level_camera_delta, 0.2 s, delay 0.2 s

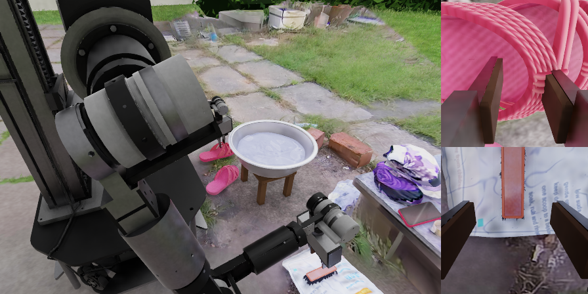R 316 775 500, 24 96 10, 38 0 -92, 49. L 9 874 1301, 10 99 7, 83 -12 55, 20. Base. Camera 950, 0 56 83, 100 0 0

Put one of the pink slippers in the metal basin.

R500500500500500500499 L509402488497509500480 B500500500
